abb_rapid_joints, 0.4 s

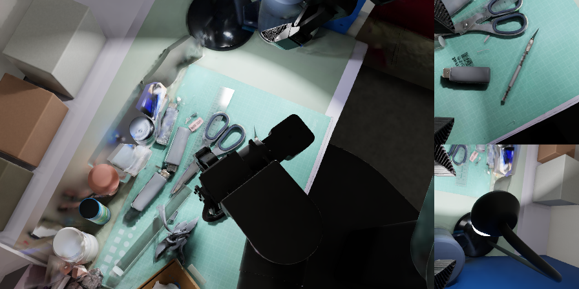R joints 36 -11 -7 -159 -15 82 -3, 272 -243 200, 57 4 -82, 12 -99 4, 105. L joints -20 29 -80 -113 -66 51 -84, 219 45 66, 1 0 -100, -88 48 -1, 105. Camera 197 142 878, 9 -21 -97, -91 -40 0
T_ROB_R: MoveAbsJ [36.3,-10.8,-6.9,-158.5,-15.3,81.5,-3.2], vmax, fine, tool0;
T_ROB_R: g_MoveTo 105.2;
T_ROB_L: MoveAbsJ [-20.5,29.4,-80.5,-112.7,-66.4,50.8,-84.5], vmax, fine, tool0;
T_ROB_L: g_MoveTo 105.2;

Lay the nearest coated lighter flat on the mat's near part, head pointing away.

T_ROB_L: MoveAbsJ [-20.9,29.2,-80.6,-112.3,-65.4,49.5,-84.3], vmax, fine, tool0;
